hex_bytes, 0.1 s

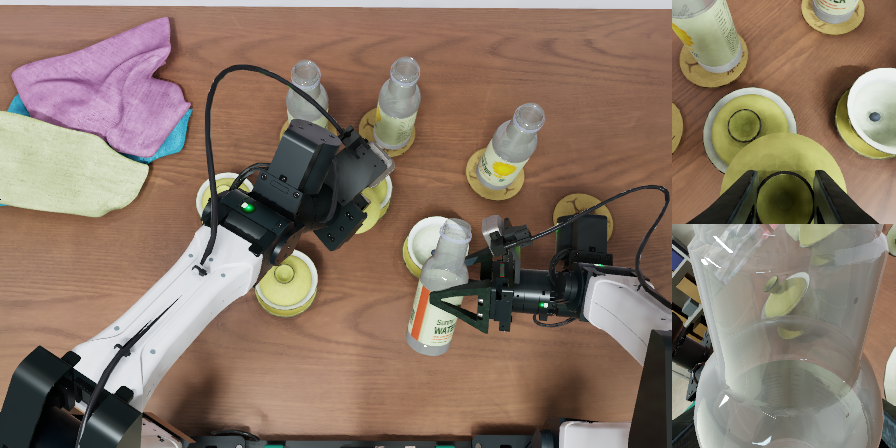R 156 797 202, -96 23 14, 25 66 70, 61. L 38 751 309, 52 74 42, 63 -1 -77, 27. Camera 913, 2 94 34, 100 -2 0

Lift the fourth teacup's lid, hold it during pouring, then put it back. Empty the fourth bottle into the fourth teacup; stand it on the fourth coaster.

8218197707558667A676580B81F81780B8007FCD4C
